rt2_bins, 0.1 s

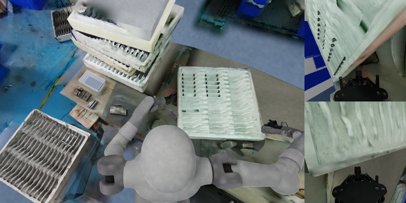R 265 -707 81, 45 15 -88, 89 -6 45, 0. L 484 -99 81, 39 -65 -65, -42 50 -76, 0. Camera 11 49 1256, 36 1 -93, -3 -100 -2

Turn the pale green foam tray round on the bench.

0 128 133 127 128 128 128 255 127 125 126 129 128 128 255
